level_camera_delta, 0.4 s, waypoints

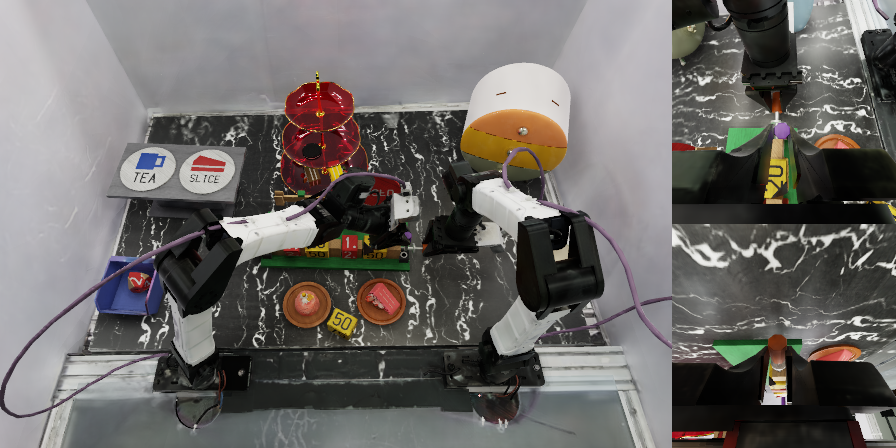R 200 894 457, -10 99 -3, -4 -3 -100, 20. L 134 815 443, 91 42 -1, -3 4 -100, 17. Camera 940, -2 86 51, 100 2 0

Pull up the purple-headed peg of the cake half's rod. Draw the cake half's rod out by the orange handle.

R504500499503500499490 L501517503498500503484
